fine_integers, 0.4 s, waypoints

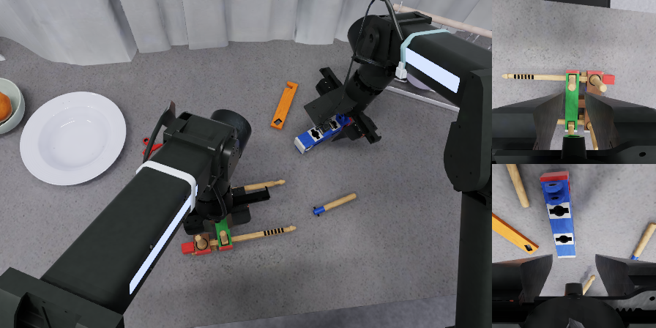R 447 -261 94, -3 32 -95, -98 -19 -3, 55. L 304 5 132, -18 1 -98, 7 100 0, 27. Camera 157 6 756, 36 -11 -92, -29 -96 1
44749,-26124,9361,-22349,18328,3440,5514,30353,455,13153,-1040,-29581,-66,2711

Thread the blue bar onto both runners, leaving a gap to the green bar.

47212,-27896,6991,-24288,18188,2060,5620,30357,409,13278,-1038,-29580,-27,2778
